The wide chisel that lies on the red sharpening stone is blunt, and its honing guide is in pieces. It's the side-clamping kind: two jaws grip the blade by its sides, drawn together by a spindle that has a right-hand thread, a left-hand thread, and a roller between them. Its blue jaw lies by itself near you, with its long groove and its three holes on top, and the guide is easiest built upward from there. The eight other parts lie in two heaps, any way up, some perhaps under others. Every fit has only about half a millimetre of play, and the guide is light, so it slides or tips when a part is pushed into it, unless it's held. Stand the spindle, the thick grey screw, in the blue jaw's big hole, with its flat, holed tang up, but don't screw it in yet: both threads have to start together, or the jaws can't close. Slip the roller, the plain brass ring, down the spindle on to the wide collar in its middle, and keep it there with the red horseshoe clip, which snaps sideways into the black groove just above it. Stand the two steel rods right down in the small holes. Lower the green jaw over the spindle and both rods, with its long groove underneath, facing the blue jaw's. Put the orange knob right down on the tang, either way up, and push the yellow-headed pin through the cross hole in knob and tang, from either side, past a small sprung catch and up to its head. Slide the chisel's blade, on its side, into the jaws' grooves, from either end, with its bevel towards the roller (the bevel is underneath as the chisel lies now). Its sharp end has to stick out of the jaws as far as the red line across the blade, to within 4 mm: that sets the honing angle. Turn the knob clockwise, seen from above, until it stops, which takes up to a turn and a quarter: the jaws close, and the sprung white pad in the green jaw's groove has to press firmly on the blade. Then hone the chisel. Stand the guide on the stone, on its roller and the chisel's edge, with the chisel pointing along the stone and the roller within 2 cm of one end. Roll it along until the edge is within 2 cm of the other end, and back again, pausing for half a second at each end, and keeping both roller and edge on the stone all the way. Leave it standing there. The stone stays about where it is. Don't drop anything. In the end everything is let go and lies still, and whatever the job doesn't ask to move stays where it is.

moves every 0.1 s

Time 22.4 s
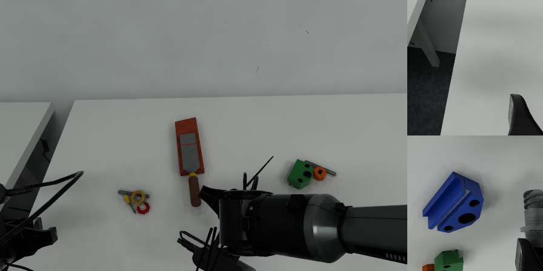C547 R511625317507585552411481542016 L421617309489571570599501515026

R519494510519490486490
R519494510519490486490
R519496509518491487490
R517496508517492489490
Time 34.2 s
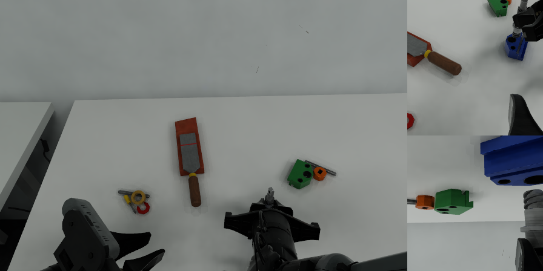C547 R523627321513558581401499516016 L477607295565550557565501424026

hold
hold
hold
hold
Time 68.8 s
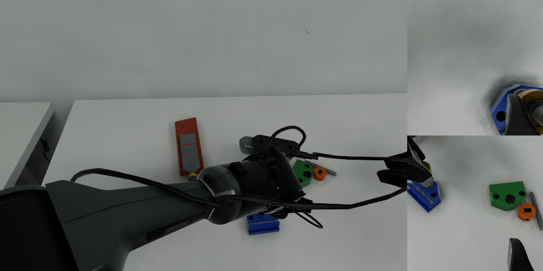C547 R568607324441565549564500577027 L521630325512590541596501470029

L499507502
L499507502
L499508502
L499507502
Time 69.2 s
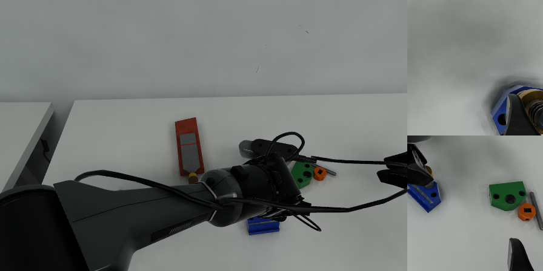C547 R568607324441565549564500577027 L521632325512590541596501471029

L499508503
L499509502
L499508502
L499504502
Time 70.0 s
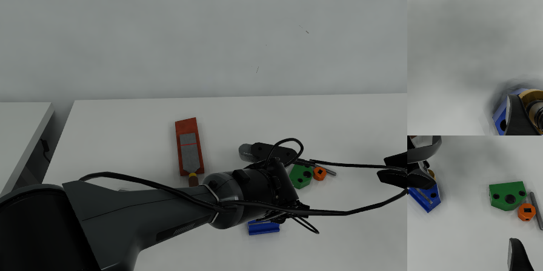C547 R568607324441565549564500577027 L522634325512590542596501471029

L499501501
hold
hold
hold
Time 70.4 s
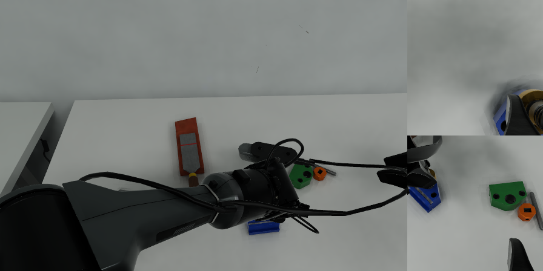C547 R568607324441565549564500577027 L521634325512590542596501471029

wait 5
L499501500500500500514
L499501500500500500511
L500501500500500500509
hold
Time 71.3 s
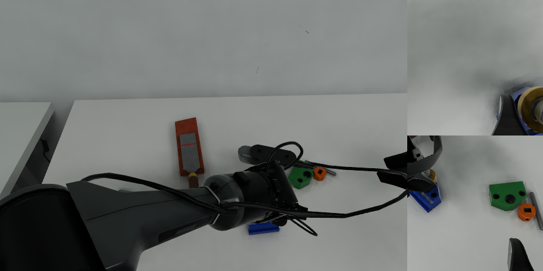C547 R568607324441565549564500577027 L521636325511590542596502471039

L501496501
L501496501
L502496501
L501497501
L498491487
L495486473
L496488475
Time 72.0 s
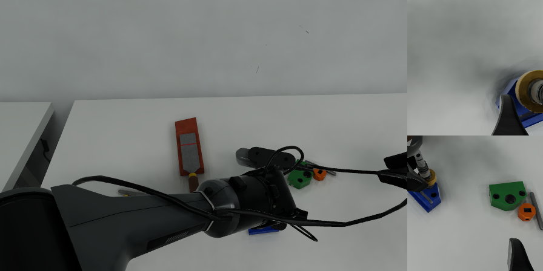C547 R568607324441565549564500577027 L520633321511590542596501471039

L491492478499505503500
L484494482499509507500
L477497490498515511500
L474500497497518514500
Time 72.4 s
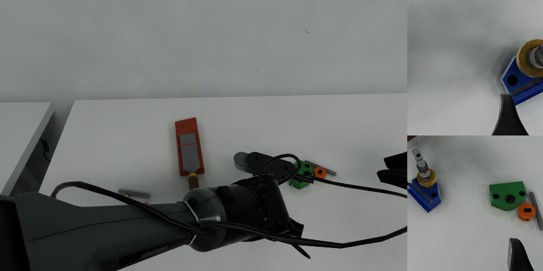C547 R568607324441565549564500577027 L516631317511591541592507460039

L473503502497520515475
L470504503496520515475
L471504503496521515487
L472503502496521515500
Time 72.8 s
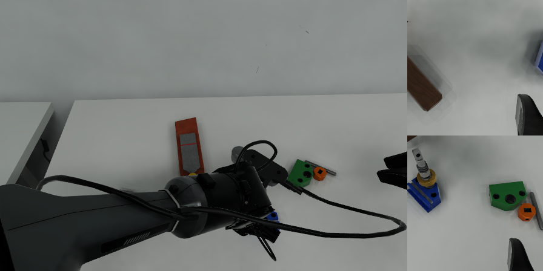C547 R568607324441565549564500577027 L508631319505593537578519440016

L472503502496521515500
L472504502496520515500
L472504503496520515500
L472503503496521515500
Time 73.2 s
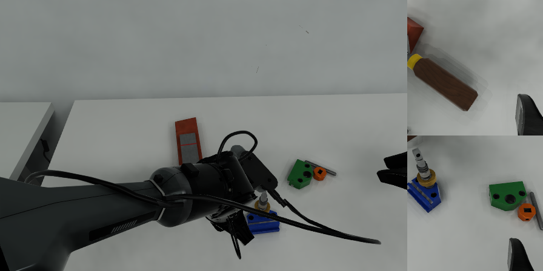C547 R568607324441565549564500577027 L500632321499594534558529423016

L472503502496521515500
L472503502496521516500
L472503503497520516500
L471503503497521516500
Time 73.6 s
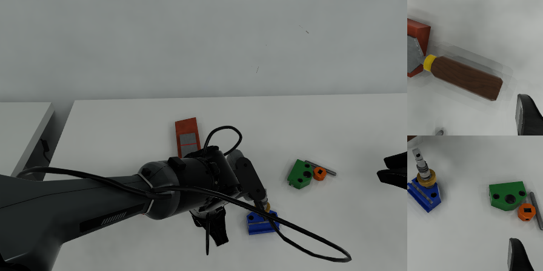C547 R568607324441565549564500577027 L493633323493594532534533412016

L470502504497521516500
L470502504497521516500
L472501505497521515500
L472502505497521515500
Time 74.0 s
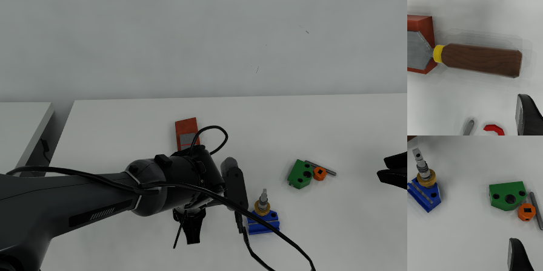C547 R568607324441565549564500577027 L484633325486593533507534406016

L472502505497522515500
L472502505497522516500
L472502506497522516500
L472502506497521516500
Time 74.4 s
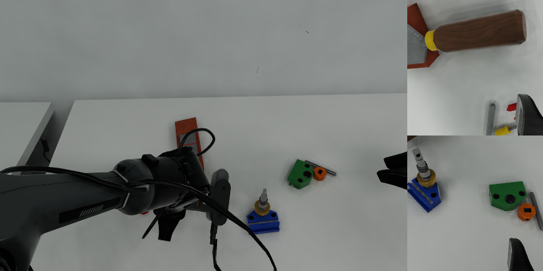C547 R568607324441565549564500577027 L476634327479591534479530407016

L472502506497521515500
L473502506497522515500
L474501506497522515500
L474501506498522515500
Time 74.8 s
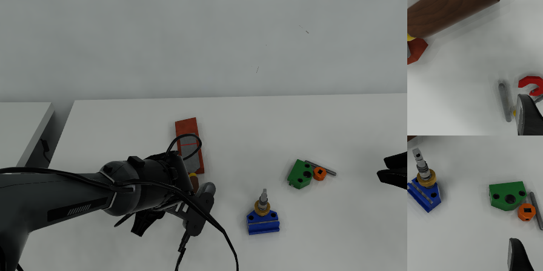C547 R568607324441565549564500577027 L468634329473589537454522414016

L474502506498522515500
L473502506498522515500
L481501504498515510500
L483501503498513509500
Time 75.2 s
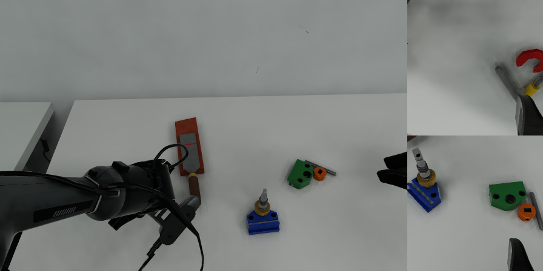C547 R568607324441565549564500577027 L461635331471586542434514426016

L484501503498512509500
L483501503498513510500
L488501501498509507500
L489501501498508506500
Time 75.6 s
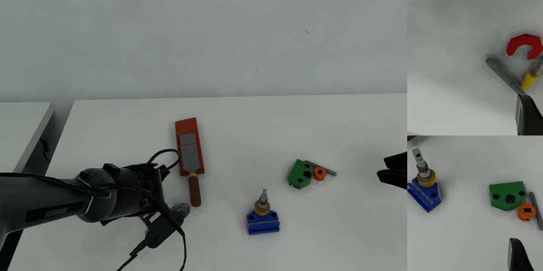C547 R568607324441565549564500577027 L458635332469584545425508434016

L490501501498507506500
L489501501498508506500
L488501501499508507500
L488501501499508507500
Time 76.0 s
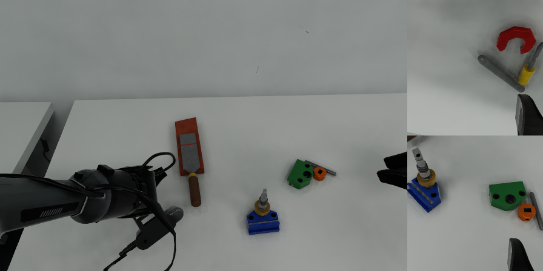C547 R568607324441565549564500577027 L455635333469583546420504440015

L490501500499507506500
L493500500499505504500
L495500499499502502500
L496500499
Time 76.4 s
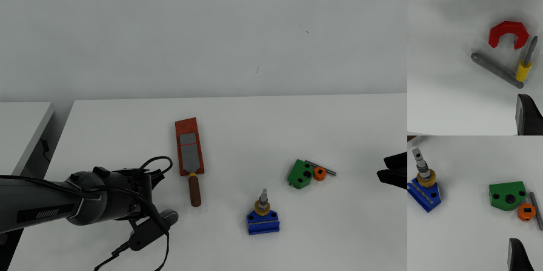C547 R568607324441565549564500577027 L454635334469582548417501444015

L497501498
L497501498
L497501498
L497500499
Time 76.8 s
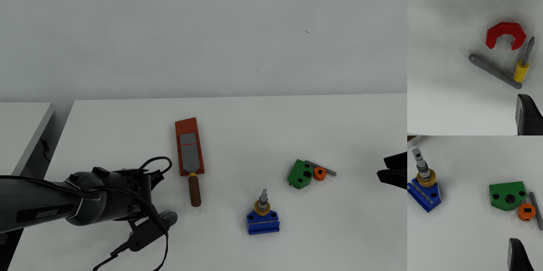C547 R568607324441565549564500577027 L453635333468582548417501444015

L498500499
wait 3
L500507502
L500513504
L500517505
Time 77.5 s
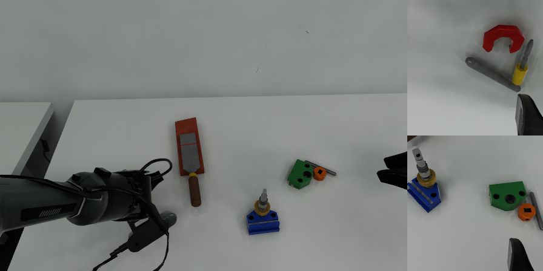C547 R568607324441565549564500577027 L452637334467582547417499444015

L501517506
L503514505
L503509504
L503505503
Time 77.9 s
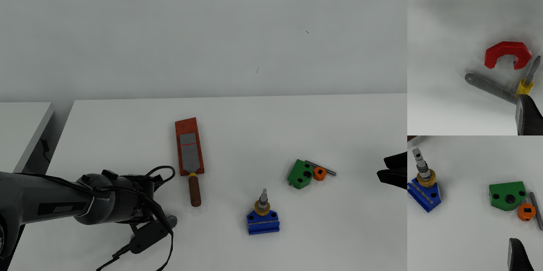C547 R568607324441565549564500577027 L452640334467582547417499444015

L503503503
L503503502
L502506504
L501508505
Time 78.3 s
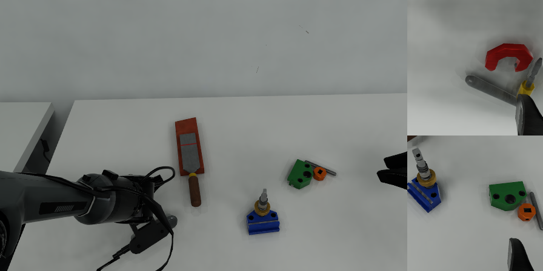C547 R568607324441565549564500577027 L452641334467582547417499444015

L500509506
L500508507
L500507507
L500506505
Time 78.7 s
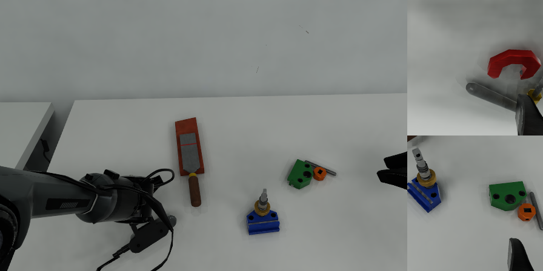C547 R568607324441565549564500577027 L451643336467582547417499444015

L501504503
L502502503
L503502503
L503501503
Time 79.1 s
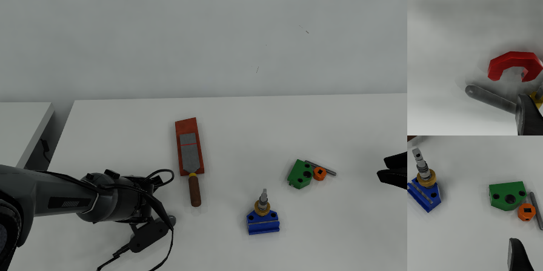C547 R568607324441565549564500577027 L451644336467582547417499444015

L502501502
hold
hold
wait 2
L501501500499501500484
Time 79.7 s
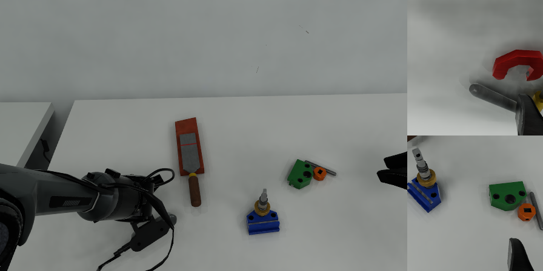C547 R568607324441565549564500577027 L451644337467582547417500444012

L500501500499500501484
L501501499500500501493
L500501499500500500493
L499501498500500500493
L499501498
L500501498
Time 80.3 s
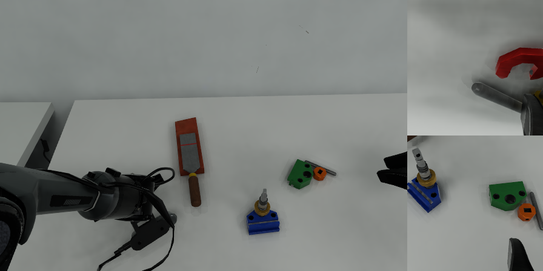C547 R568607324441565549564500577027 L452644337468582548417500444008

hold
L499501498
L499501498
hold
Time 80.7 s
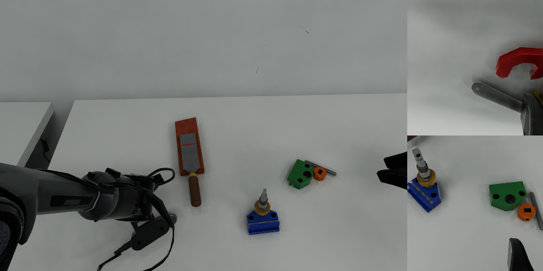C547 R568607324441565549564500577027 L452644337468582548417500444008

L499501498
L499501498
L500487498
L502474497
L512469489498495500493
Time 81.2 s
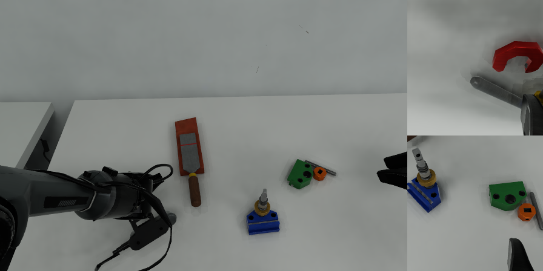C547 R568607324441565549564500577027 L452641336468582547417499444008

L522468483498490499493
L523474485499489499493
L527482482499488498493
L530488481498487498493
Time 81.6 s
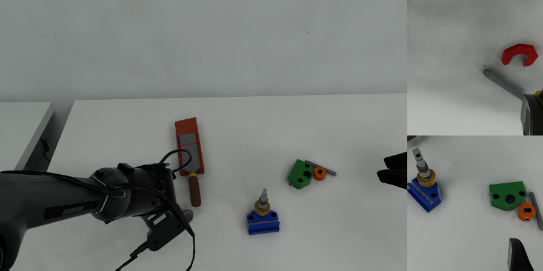C547 R568607324441565549564500577027 L460635331464584541423498436008

L531491480498486498493
L533496478498485497493
L532499478498485497493
L531499479498486497493
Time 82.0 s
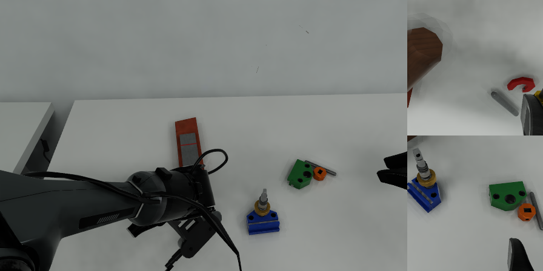C547 R568607324441565549564500577027 L471636325461585535432499426008

L521498485498489498493
L514503490499492499493
L510507493499494499493
L509509494500495499493
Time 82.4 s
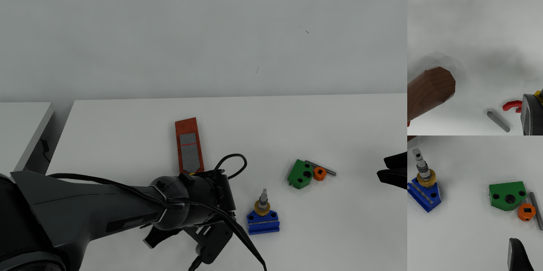C547 R568607324441565549564500577027 L475639321459586530438498421008

L509508495500496498493
L509506497500497498493
L510504498500498498493
L509501499
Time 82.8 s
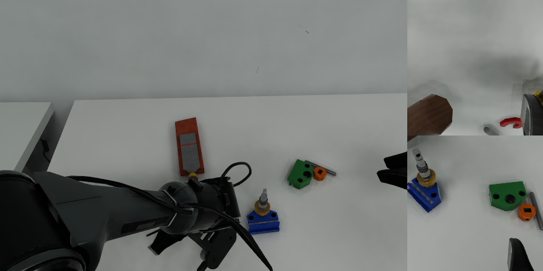C547 R568607324441565549564500577027 L476642320458586528440497420008

L507501499
L506502500
L505504500
L504503500
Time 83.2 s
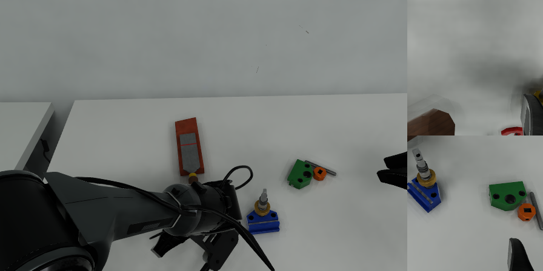C547 R568607324441565549564500577027 L477644320459587528441498419008

L504500500
L504499500
L504499500
L504499500
L504499500
L503499500
L503499500
L503499500
L502499500
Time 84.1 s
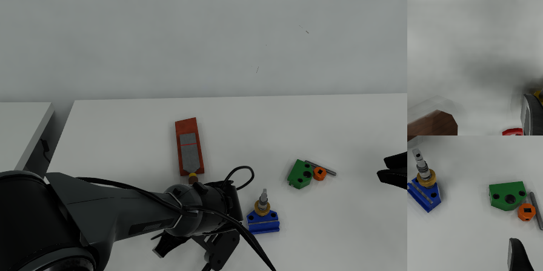C547 R568607324441565549564500577027 L478644320459587528441499419008

hold
hold
hold
R491507497497507499540 L500499500500500500514
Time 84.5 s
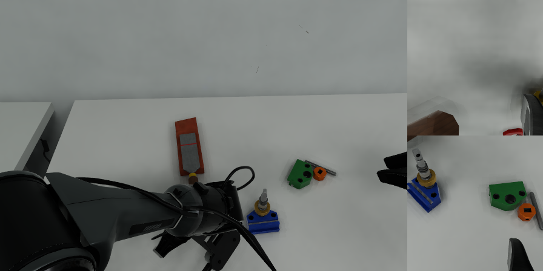C547 R568607324442565549564500577033 L478644320459587529441499420009

R481514494493515497540 L500499500500500500511
R473520491491521497537 L500500500500500500508
R472522490491525498518
R472523490493525499506 L501489499
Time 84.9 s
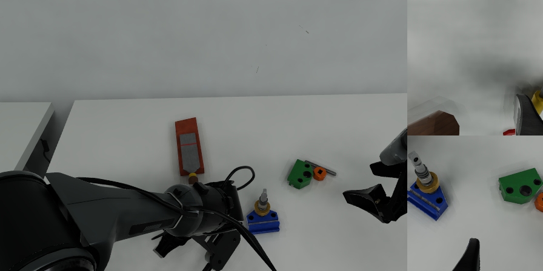C547 R558614321454572552578505563077 L478644320460587529441499419018

R472524490494525499500 L504477497
R480518492496520499500 L503476497
R480517493498519500500 L491480503500504501522
R477519492500519500500 L479487510500509501522
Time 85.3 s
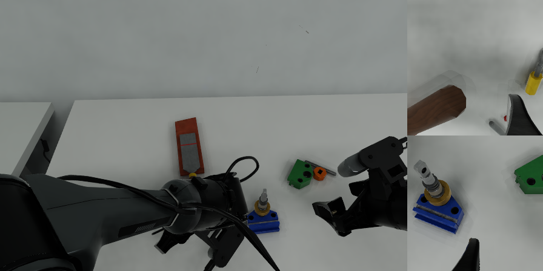C547 R548620318465574557589507545077 L479638320462588529439500421034

R476522491500518499500 L473490513500511501511
R476525490503519499500 L468494517501514502500
R475525491506518499500 L468495519501516502500
R475523492509516498500 L469496519501516502500
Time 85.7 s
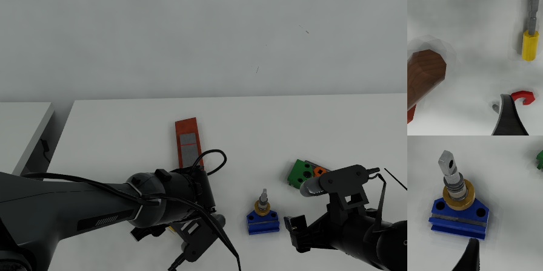C547 R538628314477574564596506527077 L471637324466588534429500430039

R476519493512514498500 L469497519501516501500
R479516494513512499500 L471497518501515501500
R482512497514510500500 L473497516501514501500
R485507500512508501500 L479497512501511502500
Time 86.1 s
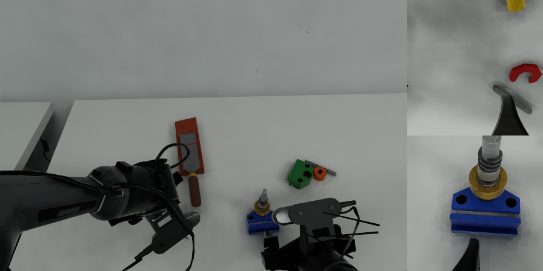C547 R531635311487567574599501517077 L463636330472588539419500441039

R487504501512506502500 L486497507501507502500
R489503501511505502500 L491498503500504502500
R491502501510504502500 L494498501
R492501501509503501500 L495498500
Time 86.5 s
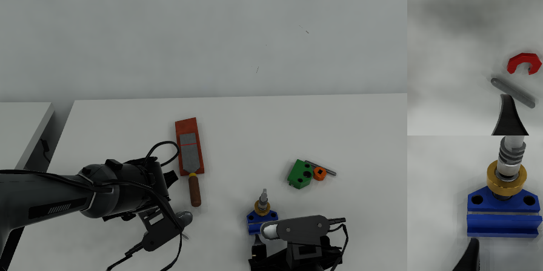C547 R527638311490559580599500512077 L461636331473588540417500445039

R493500501508502501500 L496498499
R493500501508502501500 L496498499
R494500501508502501500 L496499500
R495500501507502501500 L496500500
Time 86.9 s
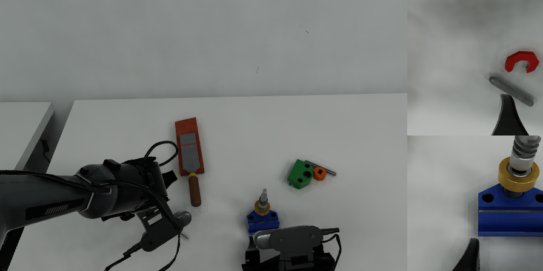C547 R525639310491554584599500510077 L460636331473587540417500445039

R497498501505501501500 L498500500
R498497502504501501500
R500496502503500501500
R500497502
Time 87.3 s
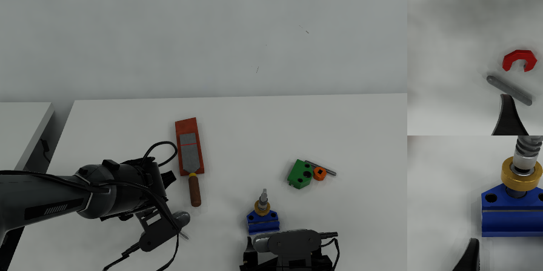C547 R524639310492552585600501509077 L460636331473587540417499445039

R500497502
R500497502
R500497501
hold
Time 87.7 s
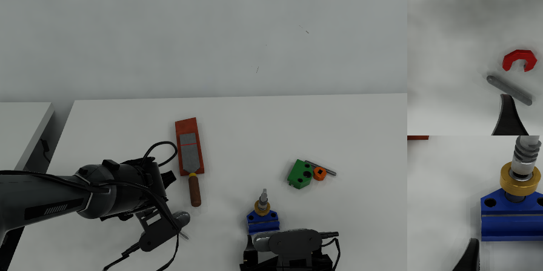C547 R524639311492550586600501509077 L460636331473587540416499445039

hold
hold
hold
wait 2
R498500507 L502509501
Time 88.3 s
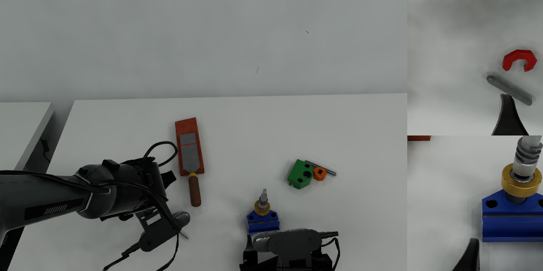C547 R524638311491550586600501510077 L460636331473587540416499445039

R496499512 L504516502
R494499515 L505521503500501500500
R493502514 L503521502
R494506512 L501518502
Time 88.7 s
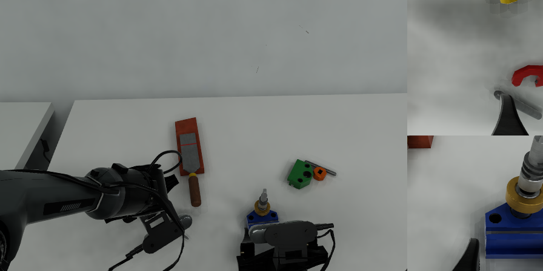C547 R523638314491549587600501510077 L461641332473587541416499446039

R495507509 L499515502
R496506508 L498513501
R497507507 L499509500
R497508507 L499506499
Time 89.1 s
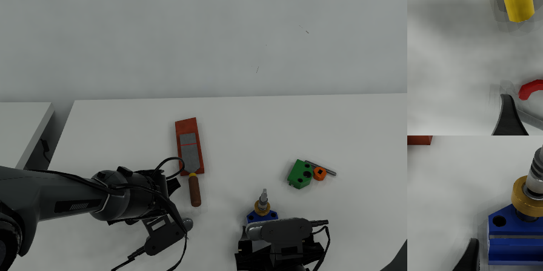C547 R522640316491550586599499511077 L461643333474587542415500447039

R497509507 L499505499
R497507506 L499504499
R497504505 L499504499
R497501504 L499504499
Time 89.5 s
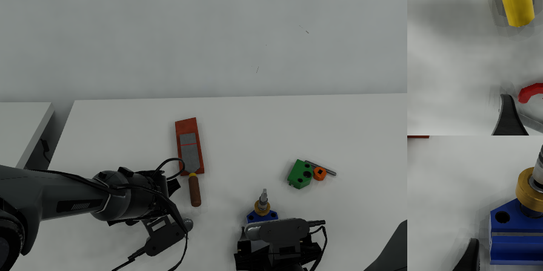C547 R522642317491550586599499511077 L461644332473587541415499447039

R498500504 L499502500
R498500504
R498500504
R499500503
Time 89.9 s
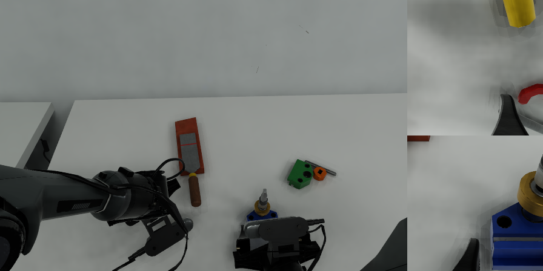C547 R522642318491550586599500510077 L461644332473587541416499446039

hold
hold
R499501499500500499460 L499501500500499500460
R499501499500500499460 L499501500500499500460
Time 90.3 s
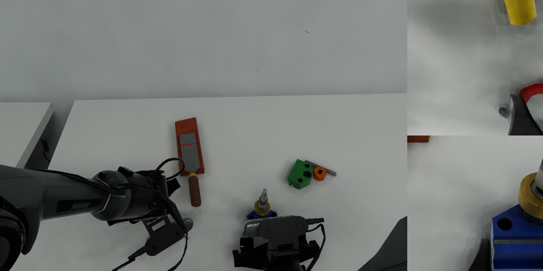C547 R522642318491550586599501510062 L461644333473587541416500446026

R500500499500500500460 L499501499500499500475
R501500500500500500460 L500501499500499500475
R501500500500500500460 L500501499500500500475
R500500499500500499460
